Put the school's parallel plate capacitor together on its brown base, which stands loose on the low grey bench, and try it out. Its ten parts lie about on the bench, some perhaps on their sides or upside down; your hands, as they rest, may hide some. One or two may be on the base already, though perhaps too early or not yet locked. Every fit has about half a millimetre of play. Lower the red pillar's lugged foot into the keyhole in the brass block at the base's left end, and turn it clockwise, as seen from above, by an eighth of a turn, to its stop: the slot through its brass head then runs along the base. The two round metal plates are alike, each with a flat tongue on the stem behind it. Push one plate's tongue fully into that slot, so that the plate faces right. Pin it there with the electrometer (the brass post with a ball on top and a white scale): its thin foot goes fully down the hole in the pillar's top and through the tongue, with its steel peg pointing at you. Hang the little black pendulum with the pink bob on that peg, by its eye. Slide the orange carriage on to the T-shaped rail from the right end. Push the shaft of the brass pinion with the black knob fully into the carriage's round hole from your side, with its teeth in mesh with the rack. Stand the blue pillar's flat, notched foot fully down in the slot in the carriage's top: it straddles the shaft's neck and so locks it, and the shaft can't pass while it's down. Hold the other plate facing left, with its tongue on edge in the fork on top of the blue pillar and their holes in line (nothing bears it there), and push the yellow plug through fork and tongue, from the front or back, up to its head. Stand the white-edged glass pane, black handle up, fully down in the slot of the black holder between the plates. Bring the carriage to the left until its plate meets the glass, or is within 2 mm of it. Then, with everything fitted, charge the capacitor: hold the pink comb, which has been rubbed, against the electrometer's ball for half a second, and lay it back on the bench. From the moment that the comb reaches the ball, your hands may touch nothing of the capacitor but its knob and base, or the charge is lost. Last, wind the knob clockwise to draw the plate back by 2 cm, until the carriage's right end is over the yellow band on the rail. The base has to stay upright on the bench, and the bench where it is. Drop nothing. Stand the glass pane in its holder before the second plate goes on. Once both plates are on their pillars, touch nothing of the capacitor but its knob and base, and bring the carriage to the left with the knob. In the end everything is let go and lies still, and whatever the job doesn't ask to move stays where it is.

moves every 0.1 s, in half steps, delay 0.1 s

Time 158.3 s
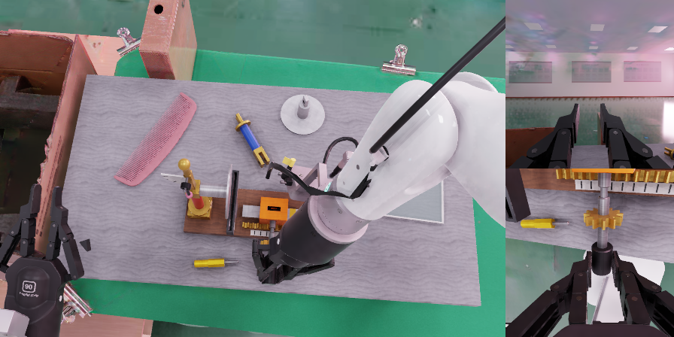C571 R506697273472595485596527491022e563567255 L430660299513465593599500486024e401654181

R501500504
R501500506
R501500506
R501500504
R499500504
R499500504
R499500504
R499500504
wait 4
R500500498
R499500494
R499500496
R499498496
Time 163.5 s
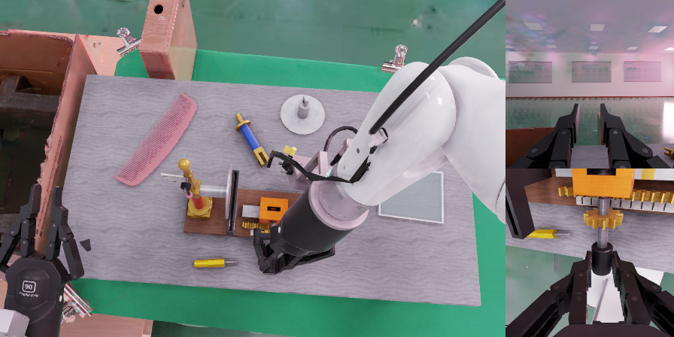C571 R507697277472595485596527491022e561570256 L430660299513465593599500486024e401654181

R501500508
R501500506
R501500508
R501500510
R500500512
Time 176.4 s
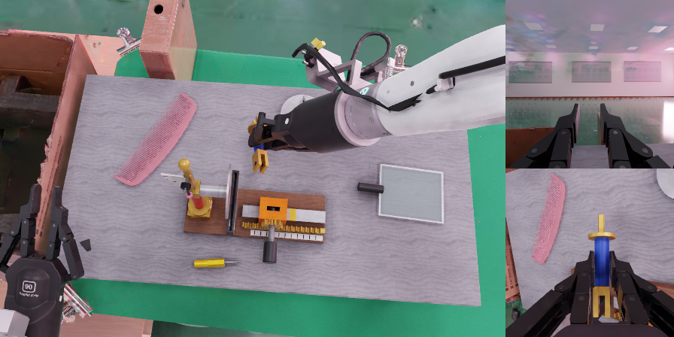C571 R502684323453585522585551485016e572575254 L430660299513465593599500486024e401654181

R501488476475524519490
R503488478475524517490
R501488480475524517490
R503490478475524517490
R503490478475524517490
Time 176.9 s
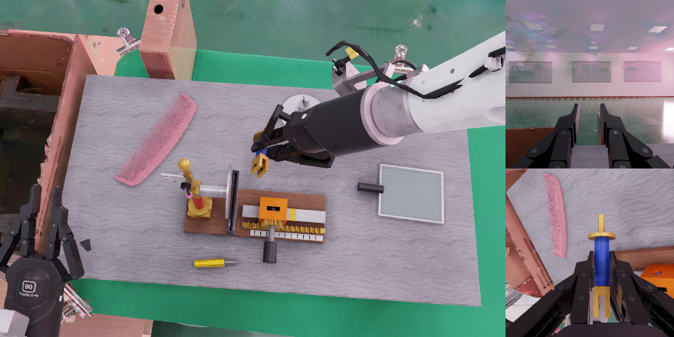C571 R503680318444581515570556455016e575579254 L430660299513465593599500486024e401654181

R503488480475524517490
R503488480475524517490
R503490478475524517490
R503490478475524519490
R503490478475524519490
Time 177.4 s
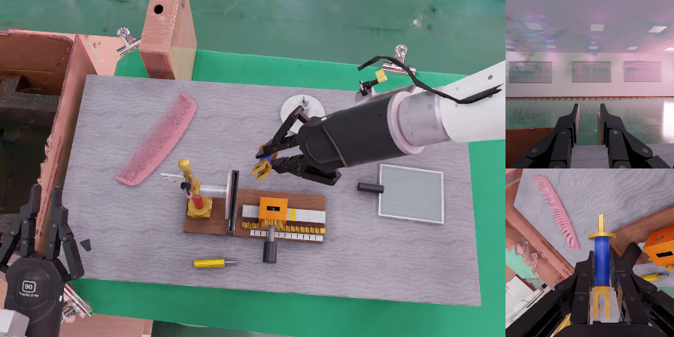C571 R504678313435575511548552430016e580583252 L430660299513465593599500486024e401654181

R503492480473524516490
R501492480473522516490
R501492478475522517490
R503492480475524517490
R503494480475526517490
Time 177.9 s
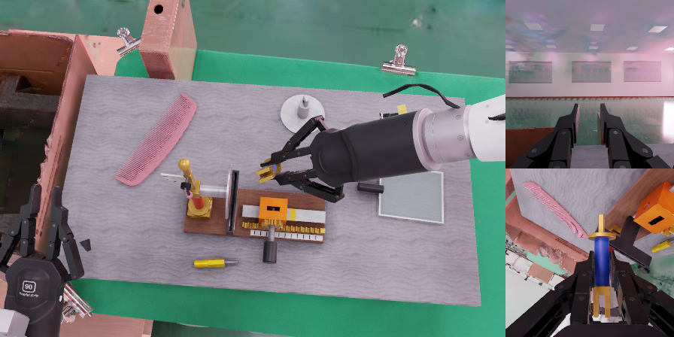C571 R505676308426567510523539411016e586587249 L430660299513465593599500486024e401654181

R503496482475526517490
R505498480475524517490
R504500482477524517490
R505502480475524517490
R505504480475524517490
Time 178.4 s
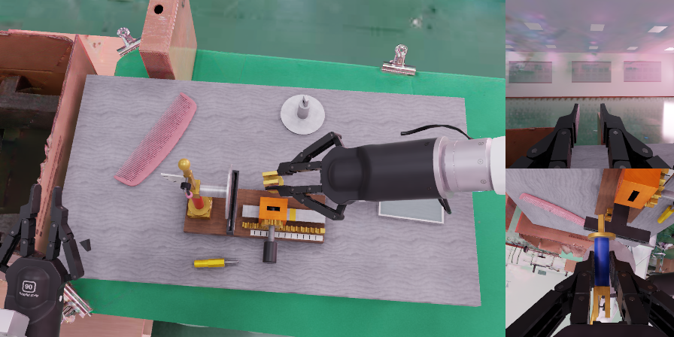C571 R506675303419558514497520402016e595590242 L430660299513465593599500486024e401654181

R503504482475524517490
R502512486482518512490
R501518492491510507490
R501518496493506505490
R499514496495504503490
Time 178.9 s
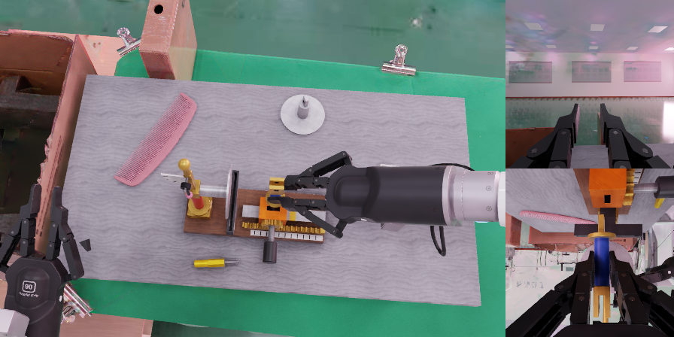C571 R507677300416551518481503402016e601594237 L430660299513465593599500486024e401654181

R498512498495504503490
R499510496
R500510498
R498508500
R496504499
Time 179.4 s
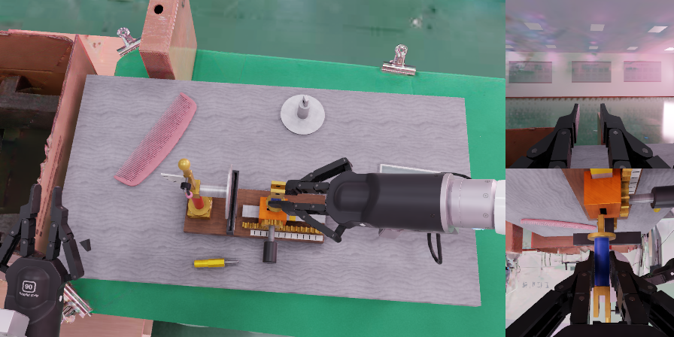C571 R507681300416551519479501402016e601596236 L430660299513465593599500486024e401654181

R496500497
R496498499
R496498497
R496498497
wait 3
R496500497
R495500495
hold
R502502502
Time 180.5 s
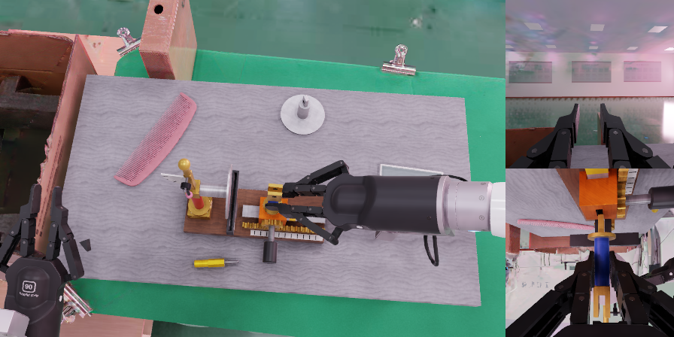C571 R506681299415550518479500402016e601597236 L430660299513465593599500486024e401654181

R504502503
hold
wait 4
R500502500
R500504500
R502504502
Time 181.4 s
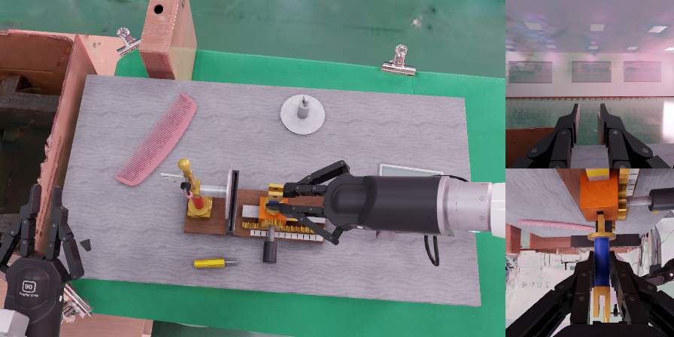C571 R507681299416550519479501402016e601597236 L430660299513465593599500486024e401654181

R500504502
hold
R498502500
R500502500
R500504500
hold
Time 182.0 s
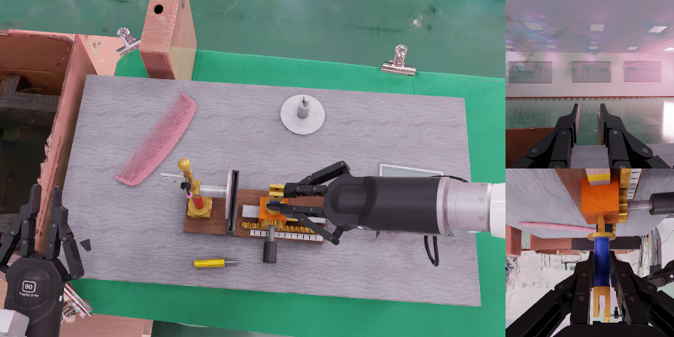C571 R507682299416550519479501402016e601598237 L430660299513465593599500486024e401654181

R498504500
hold
R500504500
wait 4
R498506500
R500512500
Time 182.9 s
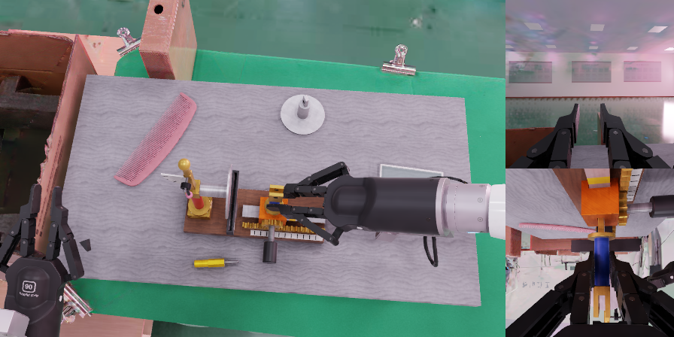C571 R507683299416550519479501402016e601599237 L430660299513465593599500486024e401654181

R500516500
R500514500
R500514500
R500514500
R500508500
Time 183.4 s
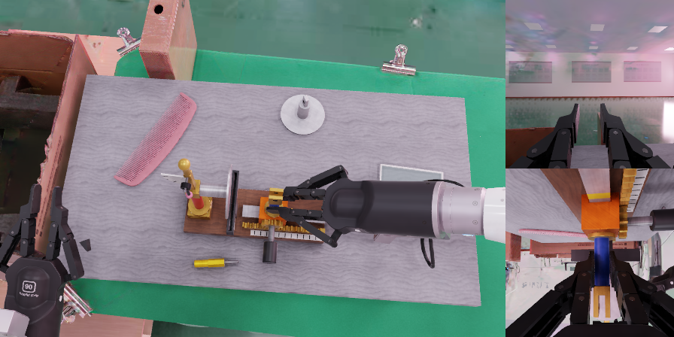C571 R507687299416550519479501402016e600601237 L430660299513465593599500486024e401654181

R500504500
R500504500
R500504500
R500504500
R502504500
R502504500
R502504500
R502504500
R502504500
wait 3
R502504500500500500521
R502504500500500500521
R502502498500500500517
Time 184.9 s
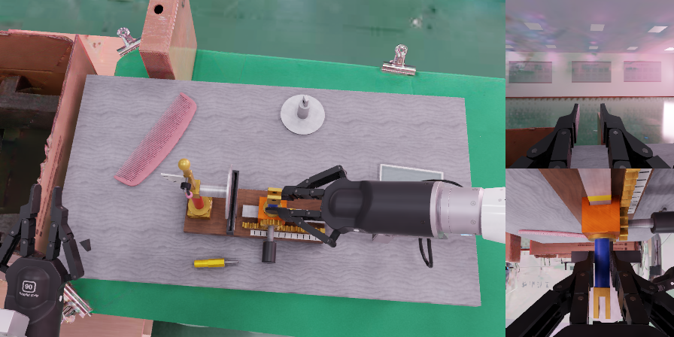C571 R507688299415550519479501402025e599602238 L430660299513465593599500486024e401654181

R500496500500500500505
hold
hold
hold
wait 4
R498500500500500500464
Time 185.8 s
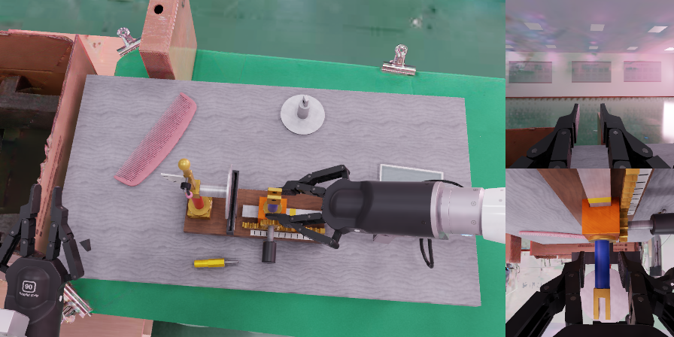C571 R507688299416550519479501402036e599602238 L430660299513465593599500486024e401654181

R498500500500500500464
R500500500500500500477
R500500500500500500485
R500500500500500500485
R500500500500500500485
R506500499
R512500500
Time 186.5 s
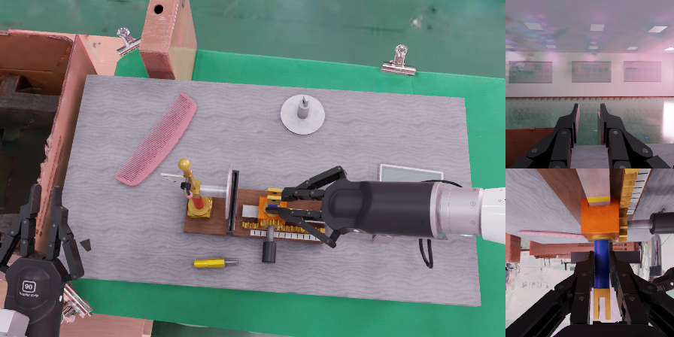C571 R507687299416550519479500402016e599602237 L430660299513465593599500486024e401654181

R514500500
R514502498
R510502499500500500521
R504502501500500500521
R500502500500500500517
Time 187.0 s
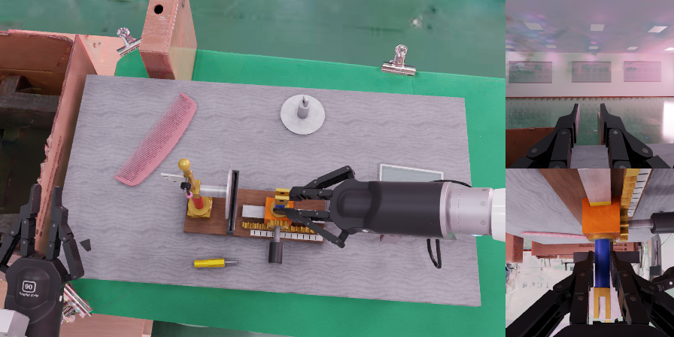C571 R510687299416550519479500402025e599603237 L430660299513465593599500486024e401654181

R496500497500500500505
R496500497
hold
hold
hold
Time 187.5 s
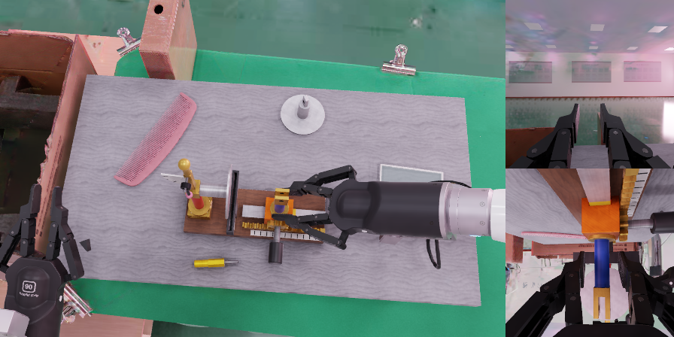C571 R509687299416550519479500402036e600602237 L430660299513465593599500486024e401654181

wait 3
R515482496
R531466492
R538460491505496497500
R538462489509492493500
R527478496518484488500
R516498500523480483500
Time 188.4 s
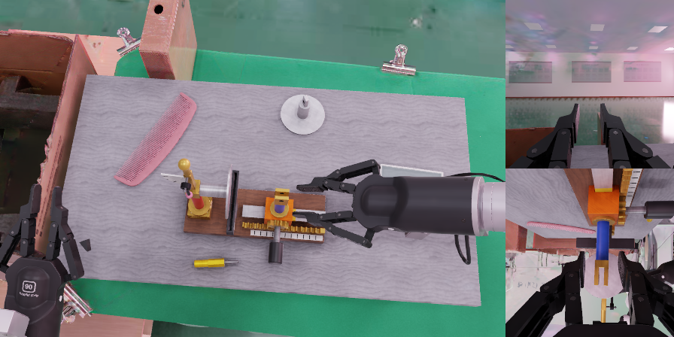C571 R517680298417553518483507402036e603596235 L430660299513465593599500486024e401654181

R512506502523478481500
R512506504525478481500
R512508504523478481500
R512508504523478481500
R512506504523476483500
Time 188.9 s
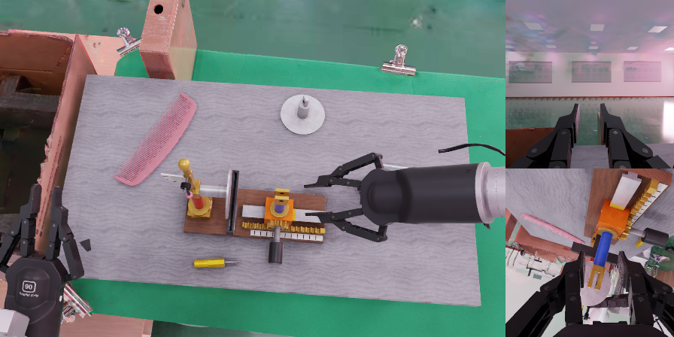C571 R521681299423563515505530405036e601590237 L430660299513465593599500486024e401654181

R514506504523476483500
R512506502521474483500
R512504504521474481500
R512506502521474481500
R512506504521474483500
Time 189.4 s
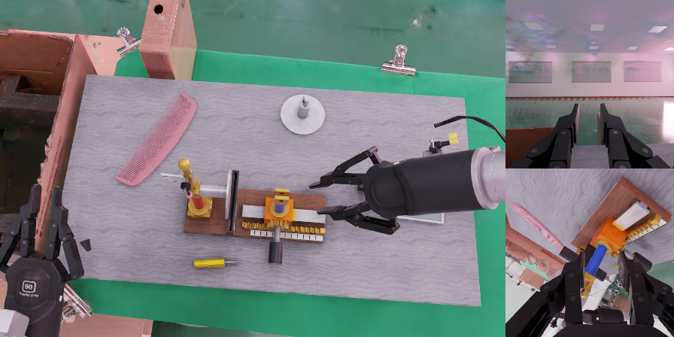C571 R524682300431572512533545417036e598585239 L430660299513465593599500486024e401654181

R514508504521474483500
R514506504521474483500
R512506504519472482500
R512506504517472482500
R514506504516472484500
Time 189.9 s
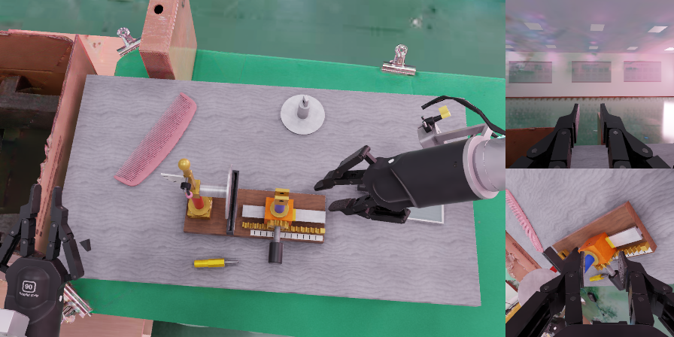C571 R528684301441580510559552438036e595581242 L430660299513465593599500486024e401654181

R514506502516472484500
R514506502516472484500
R512504504517470482500
R512506504517470482500
R509506505516468484500
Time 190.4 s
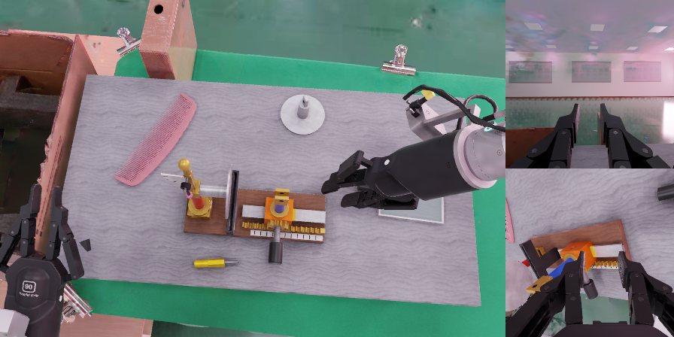C571 R532685302451587509580549464036e590577244 L430660299513465593599500486024e401654181

R514508504514470484500
R514504504512470484500
R514504504512468484500
R514506504512468484500
R514506504512468484500
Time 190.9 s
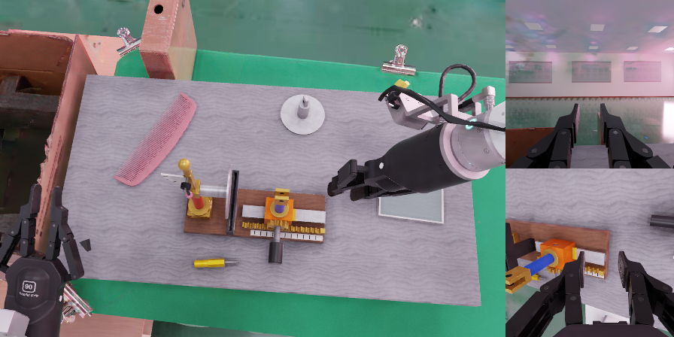C571 R535687304462592508592539496036e585573247 L430660299513465593599500486024e401654181

R512506504510468483500
R512506504510468483500
R514504504510468483500
R514506504508468485500
R514506504508468485500
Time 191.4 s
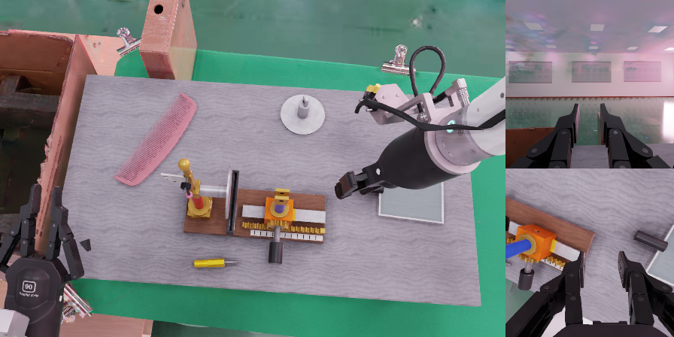C571 R539688305473596508593524527036e580571249 L430660299513465593599500486024e401654181

R514506502508468483500
R512506504508466483500
R505504505503480490500
R508504501503482490500
R512506500504472486500
